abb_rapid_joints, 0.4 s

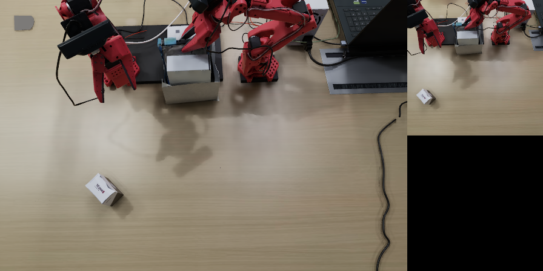R joints -32 -64 28 85 -89, 131 -117 171, 56 34 -76, -51 86 0, 58. L joints 87 -55 38 63 -89, 4 0 145, 5 -67 -74, 100 3 3, 27. Camera 397 30 605, -35 1 -94, 4 100 -1
T_ROB_R: MoveAbsJ [-32.2,-64.0,27.7,85.2,-88.7], vmax, fine, tool0;
T_ROB_R: g_MoveTo 58.0;
T_ROB_L: MoveAbsJ [87.2,-54.8,38.4,63.4,-89.4], vmax, fine, tool0;
T_ROB_L: g_MoveTo 27.5;

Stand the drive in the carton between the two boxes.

T_ROB_R: g_MoveTo 58.5;
T_ROB_L: MoveAbsJ [86.3,-52.2,25.0,75.4,-89.5], vmax, fine, tool0;
T_ROB_L: g_MoveTo 31.6;
